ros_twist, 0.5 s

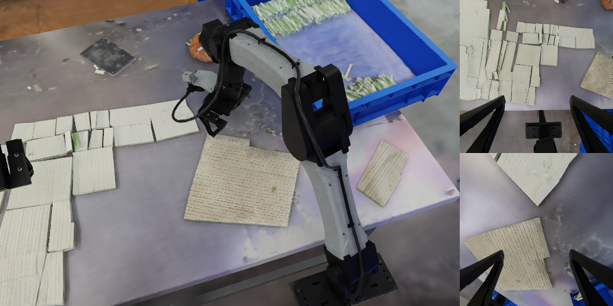R 434 -125 93, 1 16 -99, 70 -71 -11, 98. L 271 289 306, 44 -3 -90, -2 -100 2, 98. Camera -109 31 813, 52 -17 -84, -31 -95 0

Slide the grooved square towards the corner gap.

right_twist: {linear: {x: 0.012, y: 0.015, z: -0.061}, angular: {x: -0.08, y: 0.14, z: 0.31}}
right_gripper: {position: 0.098}
left_twist: {linear: {x: 0.000, y: 0.000, z: 0.000}, angular: {x: 0.00, y: 0.00, z: 0.00}}
left_gripper: {position: 0.098}
